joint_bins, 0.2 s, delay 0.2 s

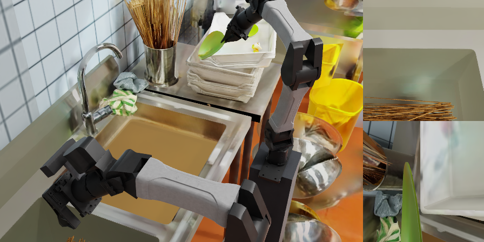R joints -46 78 91 -60 -14 45, 276 -490 560, 64 -32 -70, -77 -19 -61, 2. L joints 1 71 73 -41 0 0, 338 311 497, 76 1 -65, 2 -100 0, 72. Camera -166 816 1287, 33 -71 -62, -91 -42 0

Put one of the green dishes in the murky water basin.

154 127 99 156 124 133 0 128 128 128 128 128 128 252
